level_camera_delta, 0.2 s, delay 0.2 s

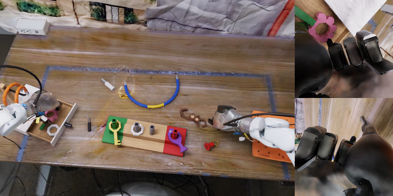R 305 1051 520, 23 87 44, 88 0 -47, 27, tips -1 -143 243, -1 -180 244, 9 -146 145, 33 -145 138, 48 -147 128. L -398 1068 558, -24 97 10, 37 0 93, 50, tips -41 140 234, -41 202 233, -13 155 133, 7 158 128, 24 168 121. Camera 1105, 0 86 52, 100 0 0

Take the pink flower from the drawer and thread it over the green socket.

R500500500500500500502t500500500i500500500 L521462494501504500454m500500500
